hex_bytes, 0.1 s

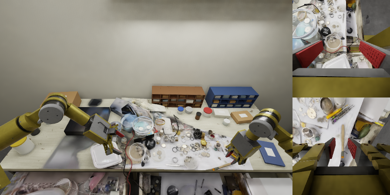R 455 740 348, 0 100 1, 27 1 -96, 32. L -119 620 361, 57 82 0, -1 0 -100, 83. Base. Camera 808, 0 66 75, 100 0 0

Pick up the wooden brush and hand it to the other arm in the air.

822805805800800800961800800800800800800000800800800
